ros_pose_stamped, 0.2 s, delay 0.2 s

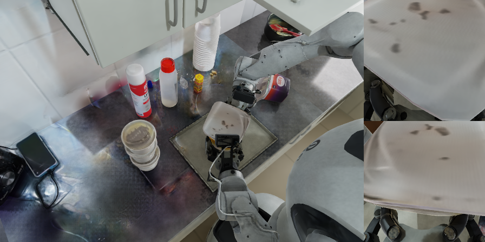R 356 -62 77, -39 87 -31, 91 41 0, 98. L 338 -11 74, 71 -65 -27, -67 -74 0, 101. Camera 169 358 820, 37 -37 -85, -69 -72 1
right_pose: {position: {x: 0.3557, y: -0.0620, z: 0.0769}, orientation: {x: -0.439, y: -0.679, z: -0.319, w: 0.494}}
right_gripper: {position: 0.0980}
left_pose: {position: {x: 0.3382, y: -0.0106, z: 0.0743}, orientation: {x: 0.742, y: -0.289, z: 0.564, w: 0.217}}
left_gripper: {position: 0.1010}

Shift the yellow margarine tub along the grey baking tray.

right_pose: {position: {x: 0.3554, y: -0.0611, z: 0.0804}, orientation: {x: -0.437, y: -0.677, z: -0.321, w: 0.498}}
right_gripper: {position: 0.0921}
left_pose: {position: {x: 0.3387, y: -0.0117, z: 0.0781}, orientation: {x: 0.740, y: -0.286, z: 0.568, w: 0.220}}
left_gripper: {position: 0.0941}
